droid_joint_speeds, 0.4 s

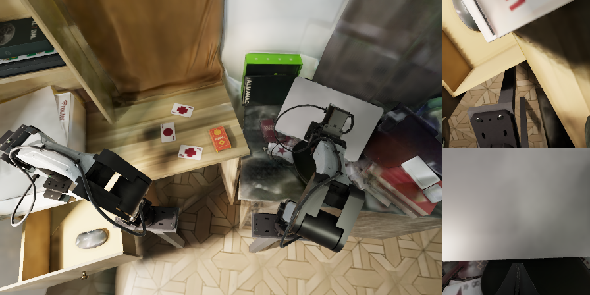R joints -21 71 38 -13 3 2, 313 -357 106, 62 -29 -73, -41 -91 1, 0. L joints 70 71 61 -79 -2 -12, 62 409 141, -2 2 -100, 99 -15 -2, 95. Camera -153 -23 848, 46 2 -89, 6 -100 1

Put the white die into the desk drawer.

[0.00, 0.00, 0.00, 0.00, 0.00, 0.00, 1.00, -0.61, -0.02, -0.02, 0.01, 0.01, 0.05, 0.02]
